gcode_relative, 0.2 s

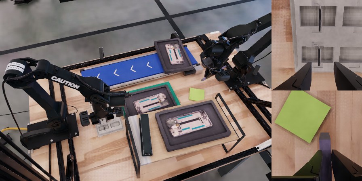R 12 -277 95, 1 25 -97, 100 0 1, 9. L -53 272 55, 0 1 -100, -2 -100 -1, 23. Camera -526 279 894, 57 -19 -80, -32 -95 0

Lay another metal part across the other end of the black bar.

T1 G91 G1 X0.0 Y0.0 Z0.0 A0.0 B0.0 C0.0 S0.0
T2 G91 G1 X-0.2 Y1.4 Z-0.5 A0.0 B0.0 C0.0 S23.7
